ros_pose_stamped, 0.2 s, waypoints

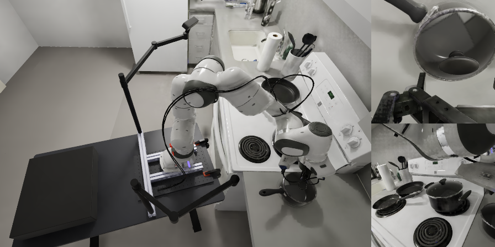R 468 -378 151, 21 -23 -95, 75 66 0, 88. Camera -135 -554 1004, 15 58 -80, 97 -25 0
pose: {position: {x: 0.4683, y: -0.3778, z: 0.1513}, orientation: {x: 0.406, y: 0.900, z: -0.064, w: 0.144}}
gripper: {position: 0.0875}

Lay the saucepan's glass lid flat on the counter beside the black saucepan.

pose: {position: {x: 0.4798, y: -0.3801, z: 0.1136}, orientation: {x: 0.430, y: 0.889, z: -0.068, w: 0.142}}
